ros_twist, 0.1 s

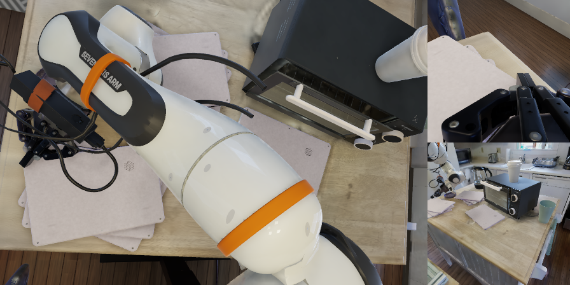R 475 388 46, -68 59 -44, 65 76 0, 2. Camera 454 202 735, 7 -26 -96, -3 -97 26

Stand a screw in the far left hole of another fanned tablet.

twist: {linear: {x: 0.003, y: 0.002, z: -0.022}, angular: {x: 0.00, y: 0.00, z: 0.00}}
gripper: {position: 0.000}
